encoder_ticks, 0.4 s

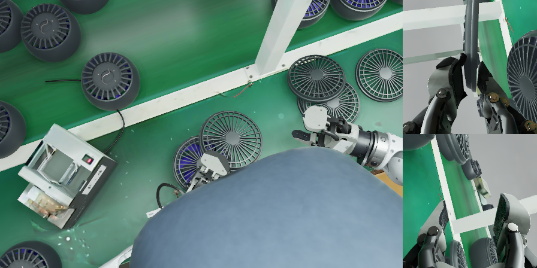R joints -120 -30 75 -94 -108 33 -51, 260 -242 122, 63 78 4, 30 -28 91, 59. L joints 66 -47 -6 -115 158 6 -26, 258 -51 145, 59 -79 -19, -9 16 -98, 12. Camera 182 15 1024, 15 -6 -99, -38 -93 0
681,1702,2896,981,814,2424,1471,59,2797,1511,1985,734,3842,2121,1749,12

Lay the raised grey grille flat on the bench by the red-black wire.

586,1797,2946,895,895,2350,1563,70,2814,1651,1988,687,3832,2203,1780,0
